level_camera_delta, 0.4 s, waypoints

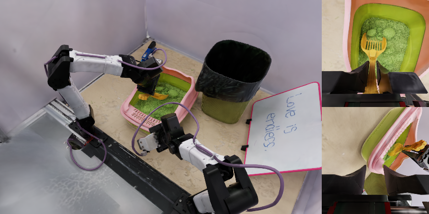R 21 842 560, -35 70 62, -34 -71 61, 52. L -50 812 754, 26 79 56, 91 -2 -41, 24. Camera 938, 0 78 63, 100 0 0

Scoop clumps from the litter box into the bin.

R500500500500500500493 L540499543511496492476
